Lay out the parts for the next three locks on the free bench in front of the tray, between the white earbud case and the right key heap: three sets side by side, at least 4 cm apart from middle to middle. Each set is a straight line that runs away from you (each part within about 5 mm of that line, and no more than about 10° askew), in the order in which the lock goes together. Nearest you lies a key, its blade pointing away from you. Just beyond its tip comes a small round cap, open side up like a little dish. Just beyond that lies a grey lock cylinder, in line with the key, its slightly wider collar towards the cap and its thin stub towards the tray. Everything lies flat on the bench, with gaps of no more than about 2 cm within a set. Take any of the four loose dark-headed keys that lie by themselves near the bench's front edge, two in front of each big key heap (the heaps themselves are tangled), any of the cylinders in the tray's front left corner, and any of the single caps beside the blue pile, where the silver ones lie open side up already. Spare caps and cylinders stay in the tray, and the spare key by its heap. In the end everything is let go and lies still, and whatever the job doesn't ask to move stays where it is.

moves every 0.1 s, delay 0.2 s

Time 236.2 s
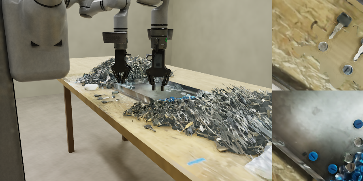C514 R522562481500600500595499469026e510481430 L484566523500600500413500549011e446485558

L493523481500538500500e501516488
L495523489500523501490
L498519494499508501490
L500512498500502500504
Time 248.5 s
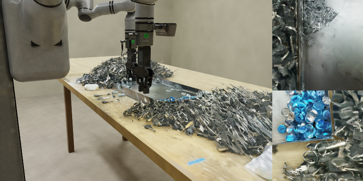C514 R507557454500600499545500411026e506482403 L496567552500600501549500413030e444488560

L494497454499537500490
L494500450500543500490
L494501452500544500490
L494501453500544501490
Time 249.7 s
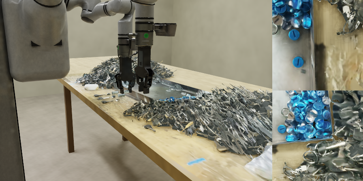C514 R507557454500600499545500411026e506482403 L491572505500600500412500452030e452491541

L499509499
L499505499
L499504500
L499502499500500500514e502495502
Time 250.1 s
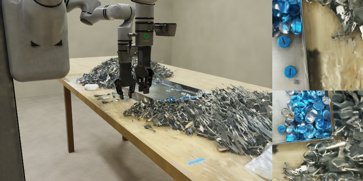C514 R507557454500600499545500411026e506482403 L491577504500600500411500455030e451492540

L499501499500500500507e502495502
hold
hold
hold
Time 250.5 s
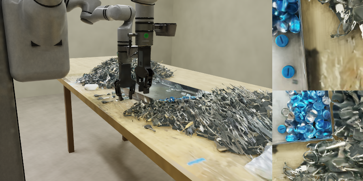C514 R507557454500600499545500411026e506482403 L490578504500600500411500455037e452492540

hold
hold
hold
hold
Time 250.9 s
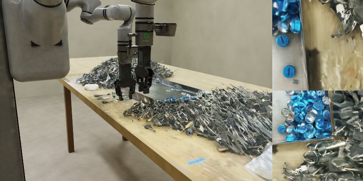C514 R507557454500600499545500411026e506482403 L490578504500600500411500455037e451492540

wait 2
L500489501
L500477501
L493466514
L485462528
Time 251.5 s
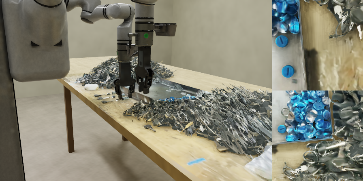C514 R507557454500600499545500411026e506482403 L490575504500600500411500455037e451490542

L475468547
L469475557
L468482558
L471485552
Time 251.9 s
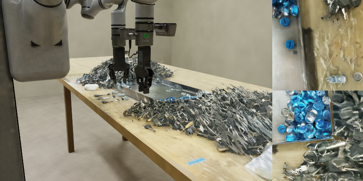C514 R507557454500600499545500411026e506482403 L482561515501600499410500457037e448486554

L478489539
L484492530
L492496515
L497499506
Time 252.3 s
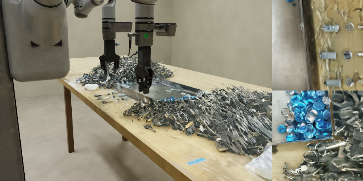C514 R507557454500600499545500411026e506482403 L472556533501600500410500456037e437484570

hold
hold
hold
hold
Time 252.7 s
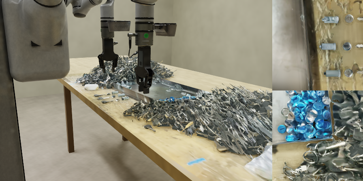C514 R507557454500600499545500411026e506482403 L471555535500600500411500455037e435484572

hold
hold
hold
hold
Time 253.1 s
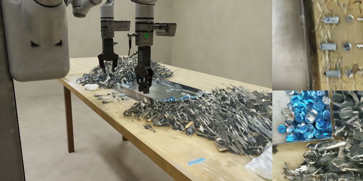C514 R507557454500600499545500411026e506482403 L471555535500600500411500455037e435484572

hold
hold
hold
hold
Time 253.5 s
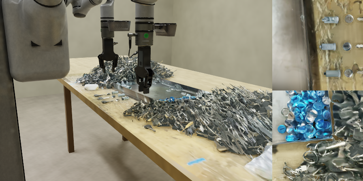C514 R507557454500600499545500411026e506482403 L471555535500600500411500455037e435484572

done
